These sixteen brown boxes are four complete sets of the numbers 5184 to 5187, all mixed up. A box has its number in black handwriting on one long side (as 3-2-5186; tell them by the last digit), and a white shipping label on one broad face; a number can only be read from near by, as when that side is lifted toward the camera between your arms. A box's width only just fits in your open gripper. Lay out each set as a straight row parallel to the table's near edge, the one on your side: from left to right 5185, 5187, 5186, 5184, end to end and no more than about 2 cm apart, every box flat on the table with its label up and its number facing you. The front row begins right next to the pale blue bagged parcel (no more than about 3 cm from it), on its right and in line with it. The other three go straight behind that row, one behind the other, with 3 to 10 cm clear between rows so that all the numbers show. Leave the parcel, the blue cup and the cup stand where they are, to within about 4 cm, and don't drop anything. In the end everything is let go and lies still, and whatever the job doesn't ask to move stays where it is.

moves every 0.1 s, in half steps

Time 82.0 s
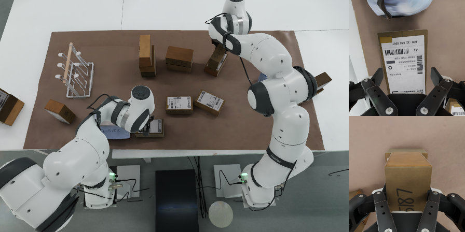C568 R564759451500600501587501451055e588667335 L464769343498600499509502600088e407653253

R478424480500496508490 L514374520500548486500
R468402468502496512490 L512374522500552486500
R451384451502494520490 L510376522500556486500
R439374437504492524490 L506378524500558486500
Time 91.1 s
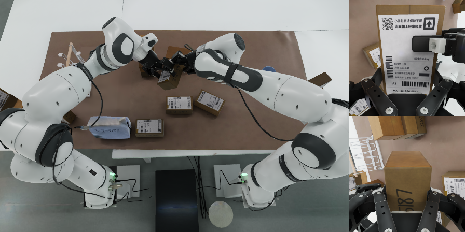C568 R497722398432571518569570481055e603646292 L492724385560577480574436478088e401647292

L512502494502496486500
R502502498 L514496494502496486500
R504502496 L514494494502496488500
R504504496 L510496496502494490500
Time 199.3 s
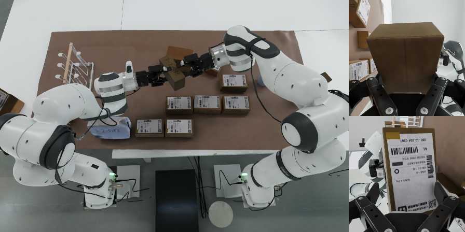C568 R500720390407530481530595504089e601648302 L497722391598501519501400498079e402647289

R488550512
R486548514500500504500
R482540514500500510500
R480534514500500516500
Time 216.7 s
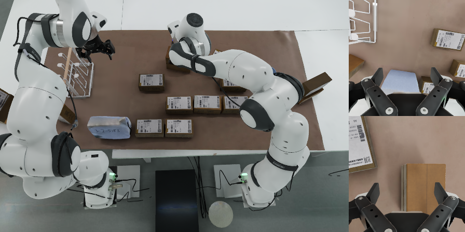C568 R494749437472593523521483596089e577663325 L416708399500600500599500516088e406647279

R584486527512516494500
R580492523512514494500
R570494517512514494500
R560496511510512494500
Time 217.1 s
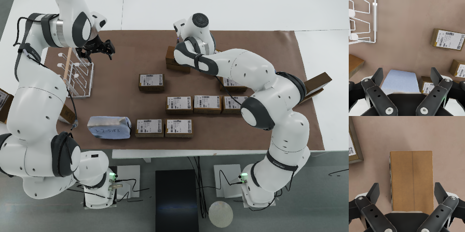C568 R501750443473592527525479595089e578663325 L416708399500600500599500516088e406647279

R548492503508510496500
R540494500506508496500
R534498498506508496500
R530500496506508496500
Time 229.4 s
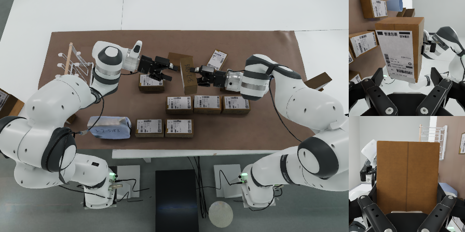C568 R512717386402500519502600506085e608646283 L502711381594530482529405495088e403647287

R518490470490502504490 L532502506
R516490472490502504490 L526502506
R516492472490502504490 L522500508
R516492472490502504490 L520500510
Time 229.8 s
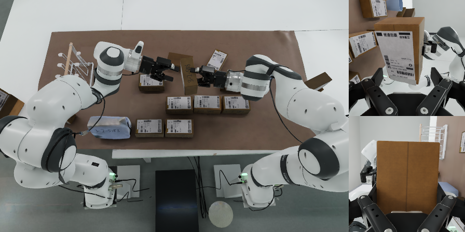C568 R513717385402500519501600504085e609646282 L503712381594530482529405495088e404647287

R516492474494502504490 L518500510
R512490480 L518500510
R508490488 L518498508
R502494496 L514498508
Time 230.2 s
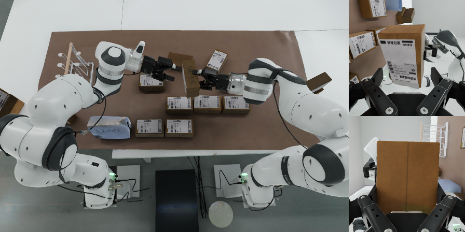C568 R515716382402499520499600502085e611646278 L505712381594529482529404495088e404647288

L508498506
R496504506 L502498504
R496506508
R496506508
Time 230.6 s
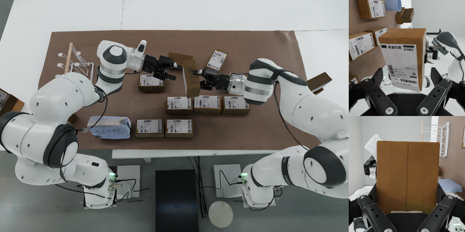C568 R515715382402499520499600502085e611646277 L506712382594529481528404495088e404647290

R496506508 L496498498
R496506508 L496500496
R496506508 L496500496
R496506508 L496500496
R496506508 L496500496
R496504508 L496500496
R496502508 L496500496
R496500506 L496500496
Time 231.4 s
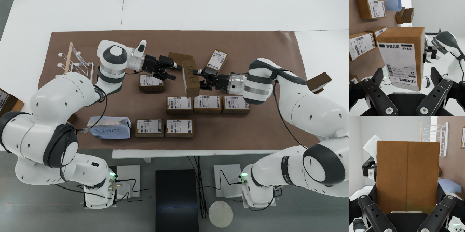C568 R515716382402499520499600501085e611646278 L506712382594529481528404495088e404647290

R498500504 L496500496
L496500496
L496500496
L496500496
L496498496
L496498498
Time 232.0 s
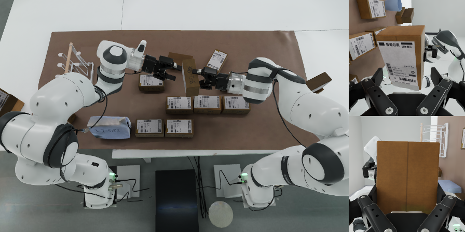C568 R514716383402499520499600502085e611646279 L506712382594529481528404495088e404647290

L498498498
L498498498
hold
hold
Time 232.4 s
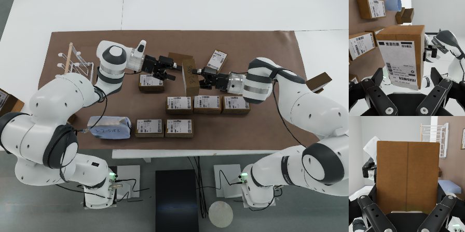C568 R514716383402499520499600502085e611646279 L505712382594529482528404495088e404647290

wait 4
L498502500
L496504500498502496500
L510502498
L526502496
L538500494
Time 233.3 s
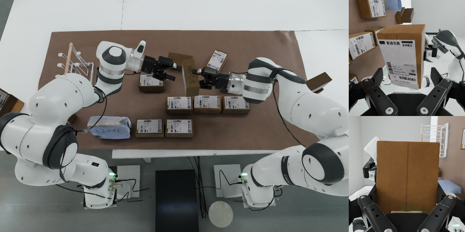C568 R514716383402499520499600502085e611646279 L505712382594528481528404495088e404647289

L550500491
L546506495
L540514502
L530526508
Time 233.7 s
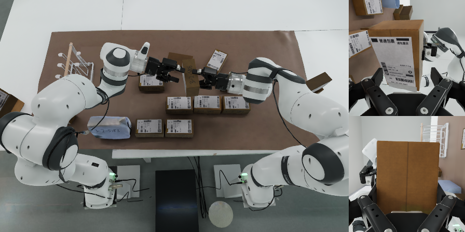C568 R514716383402499520499600502085e611646279 L509712379594528480527404495088e405647289

L524538512
L520548512
L520552512
L522548512
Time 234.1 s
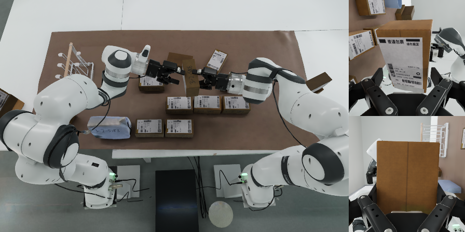C568 R514716383402499520499600502085e610646279 L510716379594528481527404495088e405647291

L524544512498500496500
L526534512498500490500
R500496500 L526532510496500484500
R500494500 L528528508494500478500
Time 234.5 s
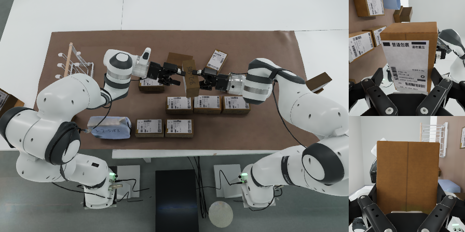C568 R514717383402499520500600502085e610646279 L511719380596523482522403495088e406648293

R500494502 L530526506492502472500
R500492502 L530520504492502472500
R500492502 L530516504492502472500
R500492502 L530508504494502474500
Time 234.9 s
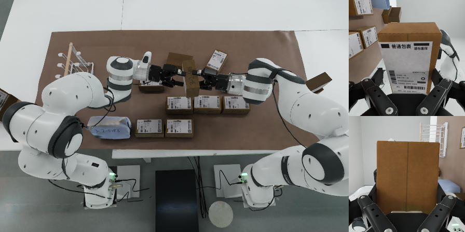C568 R514717383402499520500600502085e611646278 L513718379598509482509400498088e406648298

R500492502 L530498504494502476500
R500494502 L528492504496502482500
R500496502 L526488504496502486500
L522492506496502490500
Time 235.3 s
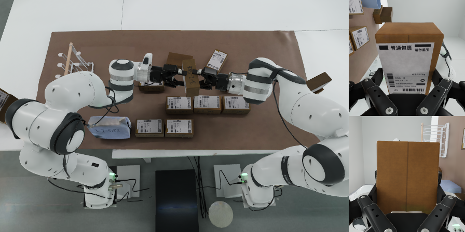C568 R514715383402499520499600503085e611646278 L515716379598501482501400500088e407649300

L520498506498504494500
R500504502 L518502506498504494500
R500506500 L518504506
R500506500 L518504508
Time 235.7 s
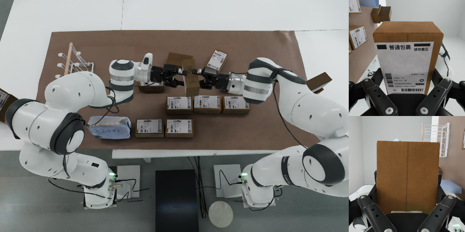C568 R514715383402498520499600503085e611646278 L515716379598500481500400500088e407649300

R500506500 L518504508
R500506500 L516504510
R500506500 L514504510
R500506500 L508504508
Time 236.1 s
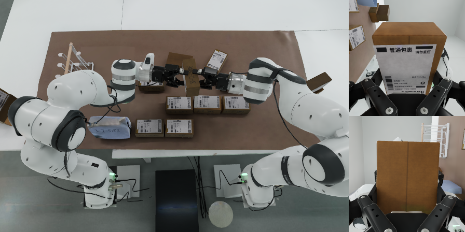C568 R515715383402498520499600503085e611646278 L517716379598498480498400501088e408649303

R500504500 L504504506
hold
hold
L496500498
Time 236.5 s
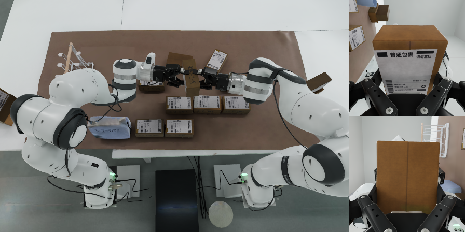C568 R515716383402499520499600502085e611646278 L518716380598497480497400501088e408650304

L496500498
L496500498
hold
L498500498
L498500496
L498500496
L498500496
L498500496
L498500496
L498500496
L498500496
L498500496
L498500496500498502460
L500500496500498502460
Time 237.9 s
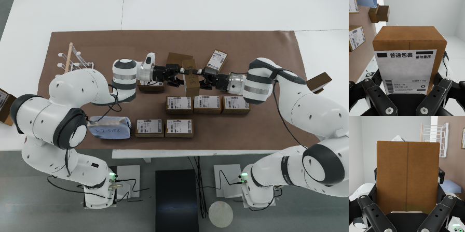C568 R515716383402499520499600502085e611646278 L518716380598497480498400501083e408650304

L500498496500500502460
L502500494500500502460
L502500494500500502460
L502500494500500502460
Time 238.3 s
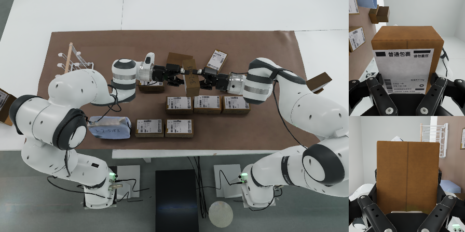C568 R515716383402499520500600502085e611646278 L517716380598498481498400501079e408650304

L502500494
L504502496
L504502496
L504502496
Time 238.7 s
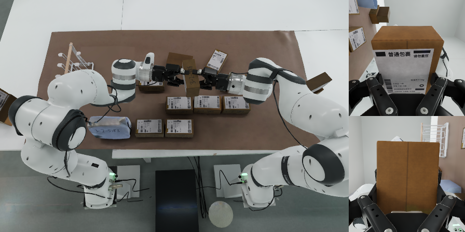C568 R515716383402499520499600502085e611646278 L517716380598498481498400501079e408649303

L504502496
L504502496
R500500500500500500514 L504502496
L504502496
R508500500 L504502496
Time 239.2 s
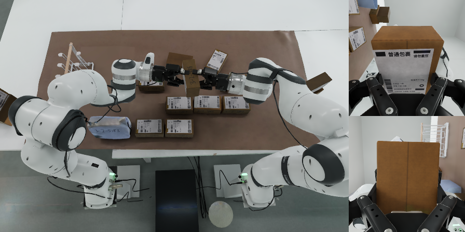C568 R515716383402499520499600502088e611646278 L517716380598498481498400501079e408649303

R516500498 L504502496
R534502494 L490500504
R550502489498500498500 L480500508
R578504487494498496500 L472502508502500502490
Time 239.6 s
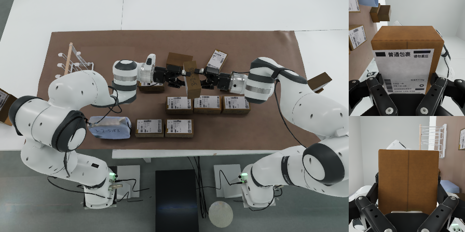C568 R518717384402500521501600501089e611646278 L518717378598499480499400501079e408649302

R596502483492496494500 L468502508506500506490
R584498477494498496500 L468498510508500506490
R586498473490498494500 L472498508512500508490
R586506467488496490500 L476498504516502510490
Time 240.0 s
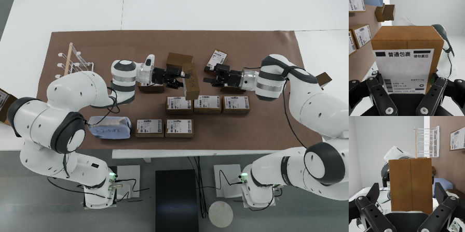C568 R530717386402505520504600496089e613646276 L517719377598504480504400498079e407649301

R588510465486494490500 L478498502518502512490
R596510471482496488500 L488500496522502514490
R598512475480496486500 L498502492526504518490
R598512479480496484500 L506504486528504520490
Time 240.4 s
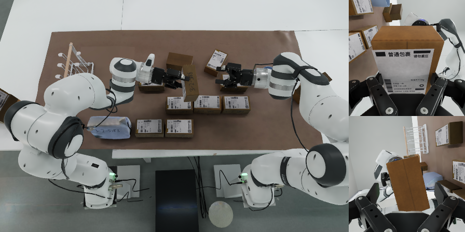C568 R544719386403514518512598487089e614647272 L516722376597515479513402489079e407648297

R572506481486496490500 L504500490522504514490
R570506483484496490500 L506498490522504514490
R574510483482496488500 L504502490522506516490
R586512487480496484500 L508508488524508518490
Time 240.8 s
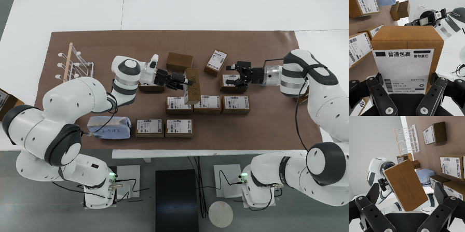C568 R556720387404523516519596478089e614647271 L518724372594527480522405478079e407648293

R568508489484496488500 L506502492520506514490
R570510491484498488500 L508500492520508514490
R574516491482496486500 L510500492522508516490
R584520493478496484500 L512502490524510518490
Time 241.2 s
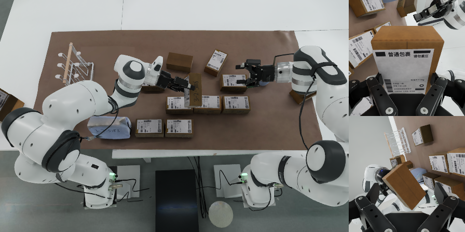C568 R568721387406531515526592470089e614647271 L520727369590538480530410468079e407647290

R568518495482496488500 L512496496518508514490
R570520499482496488500 L514496496518508514490
R574526499480496486500 L514498498518510516490
R586528501478496484500 L518500496520512518490
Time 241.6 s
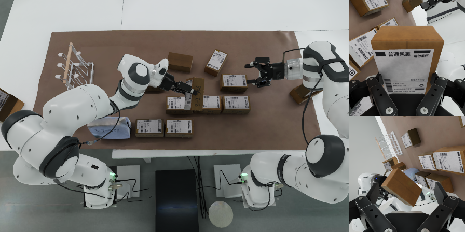C568 R579722388409540513532587462089e614647274 L522729366585548480536418457079e407647287

R568522499482496488500 L516494500514508514490
R570522501480496488500 L518492498514508514490
R574524499480496486500 L518496496514510518490
R586524499478498484500 L520498494516512520490
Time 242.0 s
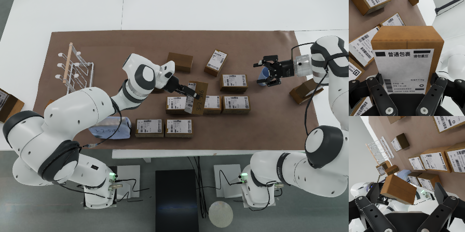C568 R591724390413548510538580454089e614646278 L524731363579558481541426447079e408647286

R568520499482498488500 L518494498512508516490
R570520499482498488500 L520494498512508516490
R574522499480498486500 L518498496512510518490
R584524499478498484500 L520500494514512520490
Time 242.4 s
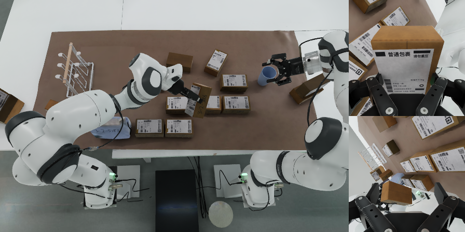C568 R603726391417555508543573447089e615646283 L526733360572567482545435438079e409647285

R568520497482498488500 L518496498510510514490
R570520499482498488500 L520498498510510514490
R576522499480498486500 L520502498510512518490
R586524499478500484500 L522506496512512522490
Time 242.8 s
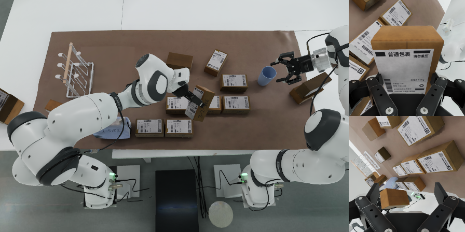C568 R615727393422562505547565440089e616646289 L528735357564575484546445430079e409647284

R568520499482498488500 L524502502508510516490
R570520499482500486500 L526504502506510516490
R574522499480500484500 L526510502506512516490
R586522501478500482500 L530514502508514520490
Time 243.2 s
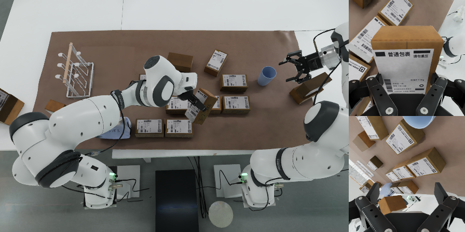C568 R626729394428569503551555434089e617647295 L529736353555582486547456423079e410647283

R568518499482500488500 L530512506504512516490
R572518499482500488500 L532512506504512516490
R576522499482500486500 L532514506504514518490
R586522501480502482500 L534518504504516520490
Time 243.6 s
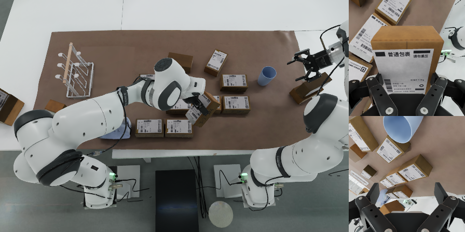C568 R638731395434575500552546428089e619648301 L531738350545588489545467417079e412648285

R568518499482500488500 L532514506500512516490
R570518501482502486500 L532514504498512516490
R576520501482502486500 L528516502498514520490
R586522501480504482500 L528518500500516524490
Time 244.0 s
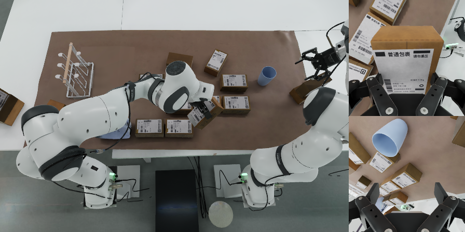C568 R650732397441581497553536423089e621650306 L534740347536593491541476412079e414648289

R568518499484502488500 L524512504498512520490
R570520499484502486500 L526514504496512520490
R576520501482502484500 L524516504498514522490
R588520501482504482500 L524520502498516526490
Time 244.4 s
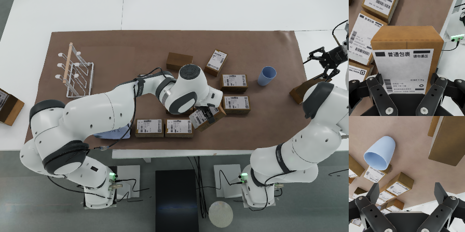C568 R662734398448585495552527419089e623652312 L537741344526596493535484408079e417649293

R568518501484502486500 L522516506496512520490
R572520501484504486500 L524518508496512522490
R576520501484504484500 L520522512496512524490
R588520501482506482500 L520524512498514528490
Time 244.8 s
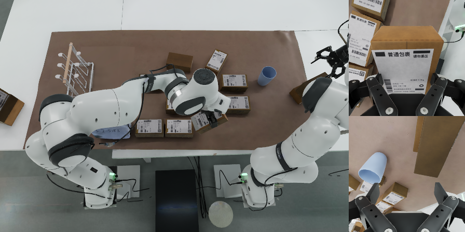C568 R674735399456589492550517415089e625655318 L539743341515599495528491405079e420651299

R568518501486504486500 L518520514496510522490
R572524501484504486500 L518528516496512526490
R576528501484504484500 L516536518498516532490
R566526499486504486500 L512534522498514530490
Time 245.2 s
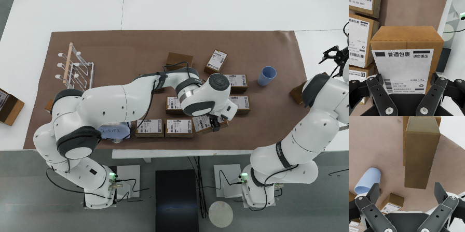C568 R685737400463592489547509412089e628659323 L541746338503600497519497402079e425655305

R558534499486504486500 L516544524496516534490
R550542499488502488500 L512552528496518538490
R536536498490500490500 L506546534496512532490
R522538498494498494500 L508552536496510530490
